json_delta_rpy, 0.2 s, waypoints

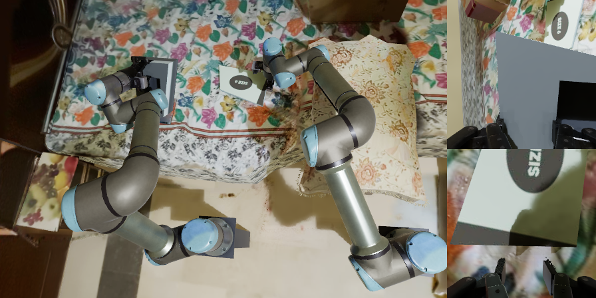R 730 148 46, 2 12 -99, 99 -14 0, 48. L 642 603 399, 71 -20 -67, -66 14 -74, 53. Camera -6 -6 1372, 28 26 -92, 7 -97 -25

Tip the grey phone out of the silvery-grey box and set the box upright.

{"right": {"position": {"x": 0.1, "y": 0.1, "z": 0.3}}, "left": {"position": {"x": 0.8, "y": -1.2, "z": -2.5}, "rotation": {"roll": 0.0, "pitch": 0.2, "yaw": -0.2}, "grip": 0.14}}
